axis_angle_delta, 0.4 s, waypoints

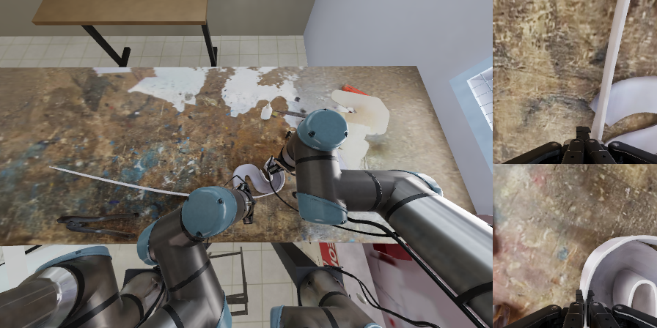R 436 -178 42, 0 0 -100, -42 91 0, 5. L 310 -62 42, 3 -26 -96, 99 12 0, 0. Camera 318 -43 565, 25 -1 -97, -1 -100 0

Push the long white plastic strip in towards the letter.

right position: 0.0 0.0 0.0; rotation: 0.35 0.41 -0.84 0.1; gripper: 0.0
left position: -1.3 -0.6 2.2; rotation: 0.02 0.04 1.00 0.8; gripper: 0.0
